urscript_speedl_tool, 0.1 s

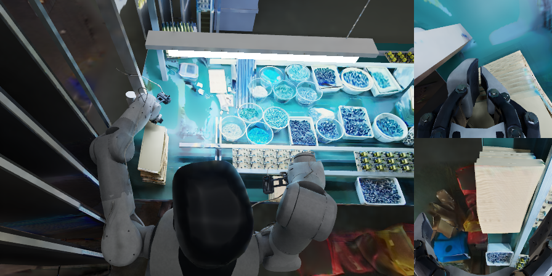R 357 1028 326, 0 100 0, 7 0 100, 126. L -245 1075 721, 0 94 34, 82 19 -53, 0. Camera 1198, 1 87 50, 100 -2 0

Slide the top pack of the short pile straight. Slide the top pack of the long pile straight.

speedl(in_tool([0.000, 0.000, 0.000, 0.00, 0.00, 0.00]), a=5) # right
rq_move(0) # right
speedl(in_tool([-0.047, 0.006, -0.023, 0.00, 0.00, 0.00]), a=5) # left
rq_move(255) # left
